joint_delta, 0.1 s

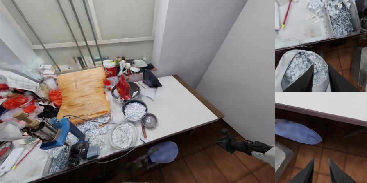R joints 13 -92 38 98 -67 -5 12, 400 -533 110, 47 27 -84, 50 -86 1, 29. L joints -50 21 65 -103 -3 43 65, 96 738 201, 42 5 -91, 11 -99 0, 29. Torso joints -304. Base. Camera 159 58 833, 74 2 -67, 2 -100 -1

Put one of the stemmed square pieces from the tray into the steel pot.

R500500500500500500500501 L500500500500500500500501 B499494489
